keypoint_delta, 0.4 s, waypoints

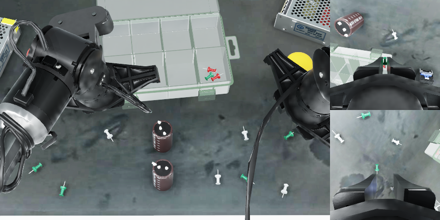R 182 789 423, -8 96 25, -57 -25 78, 26. L -77 789 453, 14 94 32, -97 19 -14, 7. Camera 853, 0 88 48, 100 0 0

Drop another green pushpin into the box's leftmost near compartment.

R503506502506501489501501497 L498490501511496507497497505
